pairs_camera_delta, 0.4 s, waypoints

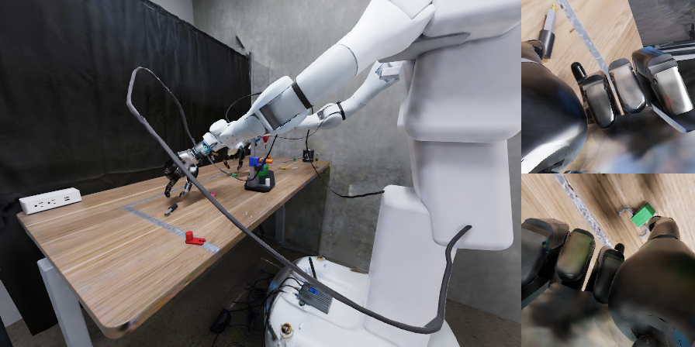R -149 -34 1055, -5 92 39, 97 14 -21, 44, tips -26 -134 246, -24 -190 246, -5 -143 145, 21 -137 143, 37 -147 131. L -306 77 671, -8 84 -54, -99 -2 11, 36, tips -45 144 231, -44 190 229, -20 155 132, 0 156 130, 15 166 116. Camera 294, 0 -97 -26

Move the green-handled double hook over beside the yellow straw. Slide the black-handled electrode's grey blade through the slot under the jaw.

R: position x=+0 y=+39 z=+18 rotation rx=+0.2 ry=-0.6 rz=+0.3 grip=+2 thumb thumb_x=+0 thumb_y=+0 thumb_z=+0 index index_x=+0 index_y=+1 index_z=+0 middle middle_x=+0 middle_y=+0 middle_z=+0 ring ring_x=+0 ring_y=+0 ring_z=+0 little little_x=+0 little_y=+0 little_z=+0 | L: position x=-1 y=+37 z=-14 rotation rx=-0.5 ry=-0.4 rz=-0.2 grip=+3 thumb thumb_x=+0 thumb_y=+0 thumb_z=+0 index index_x=+0 index_y=+0 index_z=+0 ring ring_x=+0 ring_y=+0 ring_z=+0
